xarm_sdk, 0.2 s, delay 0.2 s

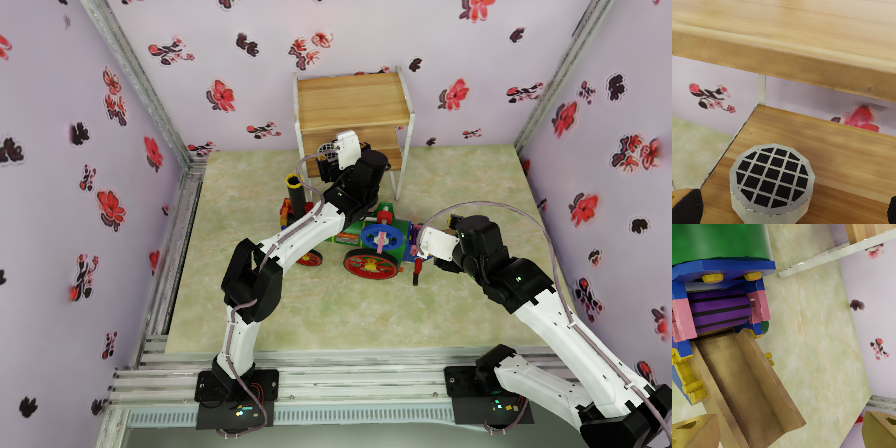R 277 -200 239, 77 13 -63, 63 -30 72, 60. L 502 40 282, 94 28 -20, 30 -95 8, 80. Camera -129 44 961, 53 1 -85, -1 -100 -2
right.set_servo_cartesian([276.6, -200.4, 238.9, 131.2, -18.1, 84.3])
right.set_gripper_position(551)
left.set_servo_cartesian([502.4, 39.8, 282.3, 157.6, -77.6, 39.7])
left.set_gripper_position(732)

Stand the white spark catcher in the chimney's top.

right.set_servo_cartesian([276.6, -200.2, 238.7, 131.3, -18.2, 84.3])
right.set_gripper_position(554)
left.set_servo_cartesian([508.4, 46.7, 232.6, 178.6, -76.3, 22.2])
left.set_gripper_position(730)
